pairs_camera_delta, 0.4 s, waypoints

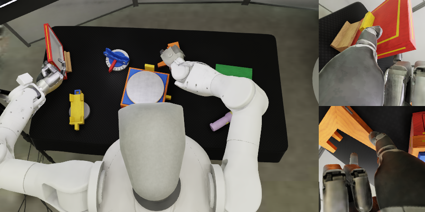R 50 -219 1288, 9 -9 99, 35 94 5, 42, tips -46 -71 200, -43 -122 201, -22 -79 98, -2 -81 91, 17 -86 81. L -463 -194 1171, -19 -91 37, 98 -21 1, 44, tips -46 71 197, -45 124 197, -24 80 97, -4 80 92, 15 86 82. Camera 1218, 0 -31 -95

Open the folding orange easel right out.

R: position x=+0 y=+0 z=+1 rotation rx=-0.1 ry=+0.0 rz=+0.0 grip=+3 thumb thumb_x=+0 thumb_y=-1 thumb_z=+0 index index_x=+0 index_y=+0 index_z=+0 | L: position x=+8 y=+22 z=-33 rotation rx=+0.0 ry=+0.0 rz=+0.3 grip=+4
